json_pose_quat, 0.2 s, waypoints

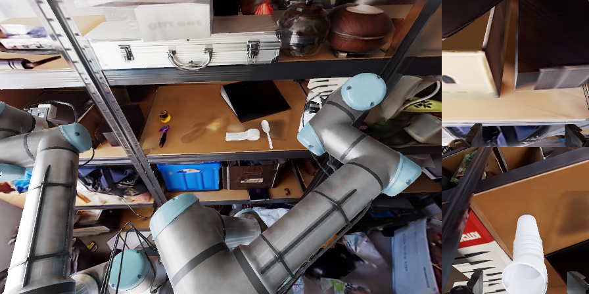R 413 -451 201, 66 -26 -70, 34 94 -2, 88. L 380 464 120, 48 -3 -88, -3 -100 2, 88. Camera -129 -66 637, 67 -1 -74, -3 -100 -2
{"right": {"position": [0.413, -0.451, 0.201], "rotation": [0.378, 0.157, 0.909, -0.078], "gripper": 0.088}, "left": {"position": [0.380, 0.464, 0.120], "rotation": [0.012, 0.969, -0.010, 0.246], "gripper": 0.088}}

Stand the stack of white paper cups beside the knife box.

{"done": true}
